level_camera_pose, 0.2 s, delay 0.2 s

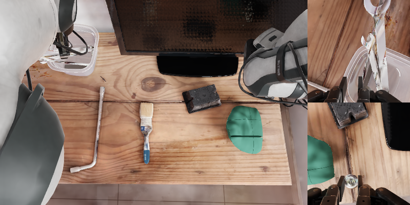R 329 769 304, 1 100 -1, 14 0 99, 24. L -278 710 395, -21 97 -12, -30 5 95, 22. Camera 884, 0 95 31, 100 0 0
R582692326501600499514500599024 L430677349479597488470505595022

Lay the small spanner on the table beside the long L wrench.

R582692326501600499514501599000 L427678353477596486457503590021
